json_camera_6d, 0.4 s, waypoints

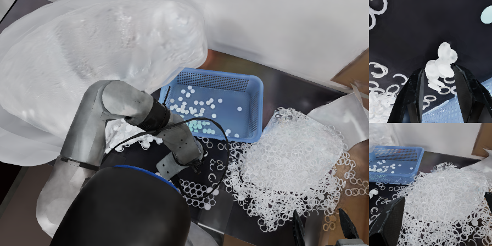R 263 179 545, -2 -81 58, 100 -1 2, 82. L 32 90 747, 17 22 96, -52 -81 27, 27. Camera 753, 0 -33 -94
{"right": {"position": [0.263, 0.179, 0.545], "rotation": [0.008, -0.581, -0.814, 1.000, -0.012, 0.018], "gripper": 0.082}, "left": {"position": [0.032, 0.090, 0.747], "rotation": [-0.836, 0.548, 0.020, -0.523, -0.807, 0.273], "gripper": 0.027}}

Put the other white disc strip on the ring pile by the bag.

{"right": {"position": [0.263, 0.178, 0.545], "rotation": [0.007, -0.580, -0.814, 1.000, -0.012, 0.018], "gripper": 0.082}, "left": {"position": [0.030, 0.086, 0.700], "rotation": [-0.666, 0.743, -0.063, -0.735, -0.639, 0.227], "gripper": 0.021}}
